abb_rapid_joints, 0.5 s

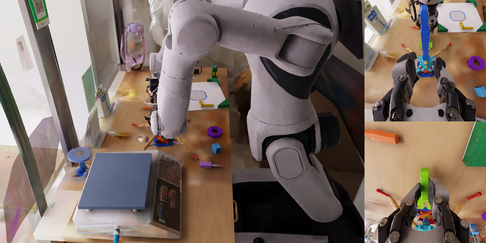R joints 5 -62 -38 -82 147 30 -41, 427 -170 33, 6 0 -100, -98 -18 -6, 13. L joints -26 -74 80 -101 1 -5 54, 384 48 189, 20 -89 -40, -98 -21 -1, 30. Camera 245 1013 825, 6 -81 -58, -100 -7 0
T_ROB_R: MoveAbsJ [5.1,-61.9,-37.9,-82.2,146.7,30.0,-40.9], vmax, fine, tool0;
T_ROB_R: g_MoveTo 13.5;
T_ROB_L: MoveAbsJ [-26.3,-74.4,80.3,-100.8,0.8,-5.5,54.3], vmax, fine, tool0;
T_ROB_L: g_MoveTo 29.9;

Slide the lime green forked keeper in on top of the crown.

T_ROB_R: MoveAbsJ [2.8,-65.5,-38.2,-78.7,146.9,29.8,-42.4], vmax, fine, tool0;
T_ROB_R: g_MoveTo 0.0;
T_ROB_L: MoveAbsJ [-23.4,-81.2,82.9,-84.8,9.9,-17.3,53.1], vmax, fine, tool0;
T_ROB_L: g_MoveTo 30.3;
